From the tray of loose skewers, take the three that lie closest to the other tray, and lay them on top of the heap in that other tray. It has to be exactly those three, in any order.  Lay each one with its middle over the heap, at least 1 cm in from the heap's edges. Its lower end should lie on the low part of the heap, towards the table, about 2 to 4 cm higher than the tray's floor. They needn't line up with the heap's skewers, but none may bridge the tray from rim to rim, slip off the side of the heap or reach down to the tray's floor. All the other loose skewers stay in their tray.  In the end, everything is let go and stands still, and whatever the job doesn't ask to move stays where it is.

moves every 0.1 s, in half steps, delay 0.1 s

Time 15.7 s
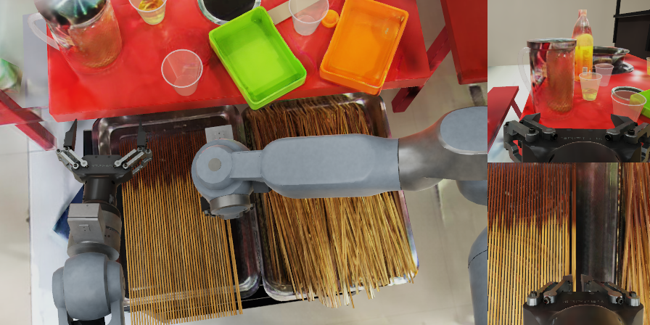C574 R494814318500600500599500515013e580711313 L444767351499528596600501501103e457759189

hold
hold
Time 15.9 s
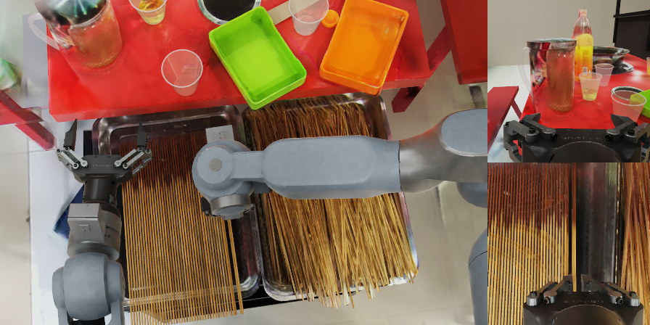C574 R493814317499600500599501515013e580712313 L444767351499528596600501501103e457759189

hold
R500500500500500500486
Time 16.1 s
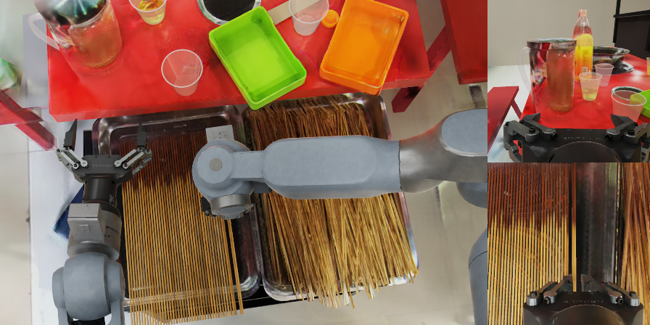C574 R494814318499600500599501515013e580712313 L444767351499528596600501501103e457759189

R500500500500500500486
R500500498500500500493
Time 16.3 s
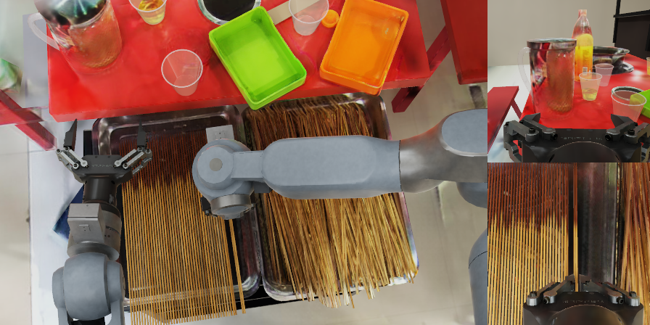C574 R494814318499600500599501515005e580712313 L444767351499528596600501501103e457759189

hold
hold
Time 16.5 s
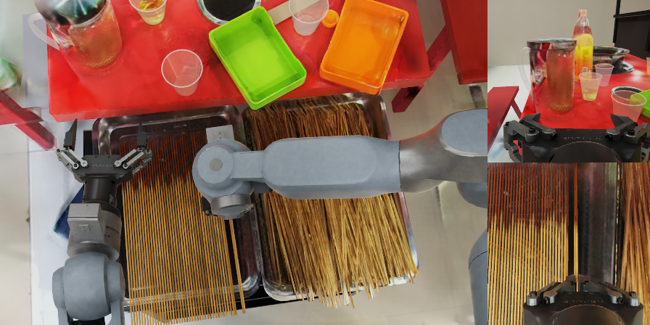C574 R494814317499600500599501515005e580712313 L444767351499528596600501501103e457759189

hold
R500484496
R501466494
R499434488504500500496
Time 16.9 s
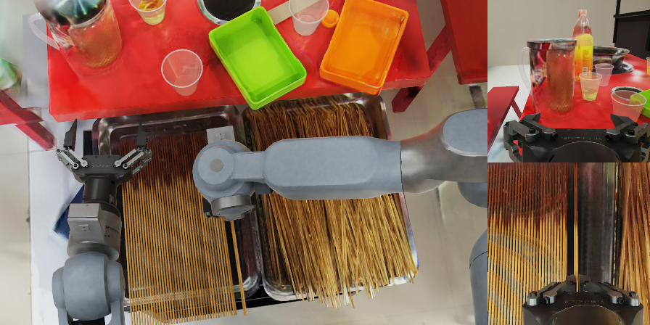C574 R494811316500600499599500514005e581711313 L444767351499528596600501501103e457759189

R502412482508500501496
R508412481506498503496
